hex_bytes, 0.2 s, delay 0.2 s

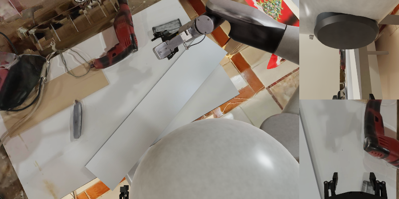R 41 892 356, -56 83 -1, -53 -35 77, 69. L -91 943 -166, -1 9 100, 6 99 -9, 69. Camera 965, 0 98 17, 100 0 0

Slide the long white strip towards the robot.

8237E080D7E78037E10007FF83E810800800800000
